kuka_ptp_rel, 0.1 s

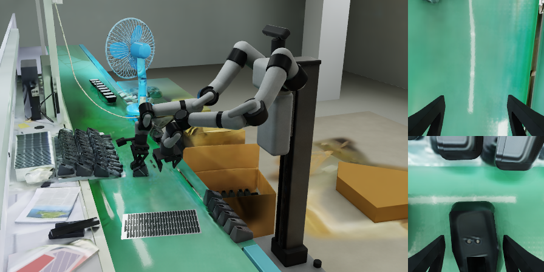R joints -34 -19 23 -54 -45 75 -29, 573 -194 30, 19 2 -98, 0 -100 -2, 53. L joints -46 25 -54 -86 -3 44 -64, 495 25 79, -5 -33 -94, -99 -8 8, 58. Camera 931 1626 822, -33 -88 -34, -94 35 0

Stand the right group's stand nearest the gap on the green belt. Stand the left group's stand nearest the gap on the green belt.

R: PTP_REL {A1 1.09, A2 1.41, A3 -5.33, A4 -3.88, A5 -1.65, A6 4.10, A7 -5.45}
R: GRIP(55.8)
L: PTP_REL {A1 -0.64, A2 1.66, A3 -0.75, A4 -0.02, A5 -0.96, A6 -4.72, A7 -2.12}
L: GRIP(59.4)
